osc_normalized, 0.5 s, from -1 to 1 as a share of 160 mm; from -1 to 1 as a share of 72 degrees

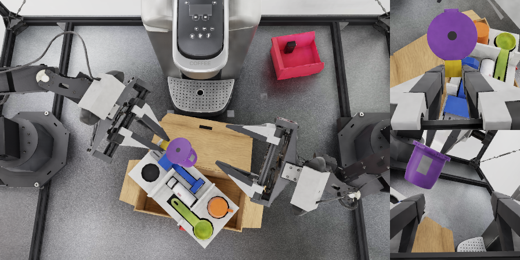R -47 -45 288, 33 94 -7, 86 -27 43, 64. L -38 76 281, -38 -78 -49, -90 43 1, 16. Camera -165 1 815, 27 2 -96, 1 -100 -2

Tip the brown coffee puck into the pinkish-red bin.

[-0.126, 0.059, -0.024, 0.059, 0.170, -0.047, -0.80, 0.002, 0.002, 0.000, -0.002, -0.002, 0.000, 0.98]
